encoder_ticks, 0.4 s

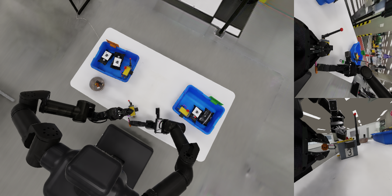R joints 121 -150 -74 -66 -110 49 50, 239 21 59, -43 88 -22, -5 -26 -96, 30. L joints -24 68 -79 -128 45 6 22, 311 65 91, 59 -61 -54, -72 -70 0, 0. Camera 292 -82 1152, 15 9 -98, 52 -85 0
3422,339,1211,1300,794,2600,2616,30,1773,2821,1147,594,2557,2114,2297,0

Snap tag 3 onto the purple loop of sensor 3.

3421,300,1214,1358,803,2606,2640,0,1772,2821,1146,594,2560,2121,2295,0
